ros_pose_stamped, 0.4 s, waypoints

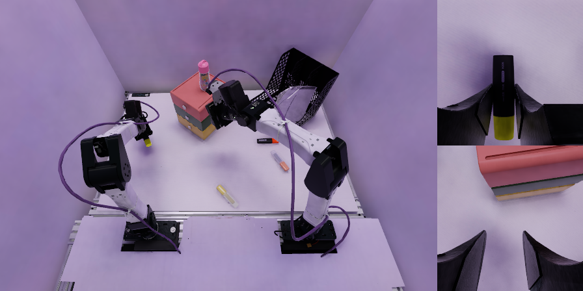R 386 41 228, 60 52 -61, 66 -76 -1, 46. L 424 397 69, 55 29 -78, 47 -88 0, 27. Camera -127 20 854, 52 2 -85, 0 -100 -2
right_pose: {position: {x: 0.3864, y: 0.0414, z: 0.2280}, orientation: {x: -0.841, y: -0.313, z: -0.414, w: 0.157}}
right_gripper: {position: 0.0462}
left_pose: {position: {x: 0.4240, y: 0.3970, z: 0.0688}, orientation: {x: -0.915, y: -0.230, z: -0.322, w: 0.079}}
left_gripper: {position: 0.0265}

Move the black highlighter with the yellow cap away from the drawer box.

right_pose: {position: {x: 0.3565, y: -0.0786, z: 0.1880}, orientation: {x: -0.862, y: -0.284, z: -0.395, w: 0.138}}
right_gripper: {position: 0.0530}
left_pose: {position: {x: 0.4040, y: 0.4390, z: 0.0228}, orientation: {x: -0.907, y: -0.236, z: -0.338, w: 0.085}}
left_gripper: {position: 0.0000}
